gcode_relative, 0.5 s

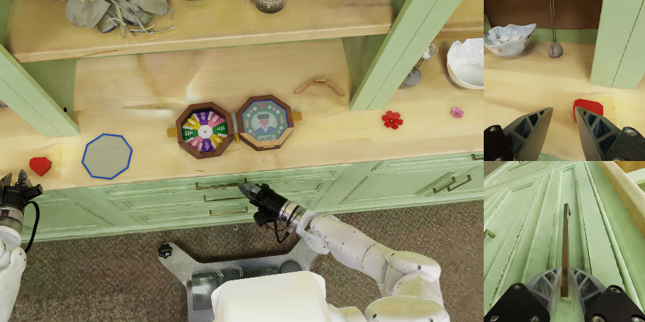R 434 -4 66, 63 75 -19, 30 0 96, 9. L 463 592 272, 85 20 -49, 21 -98 -4, 26. Camera 89 35 1233, 34 -4 -94, -11 -99 0

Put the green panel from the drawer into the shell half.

T1 G91 G1 X0.3 Y0.0 Z0.0 A0.0 B0.0 C0.0 S0.0
T2 G91 G1 X-9.0 Y46.9 Z-29.6 A-2.2 B-2.2 C3.3 S27.4
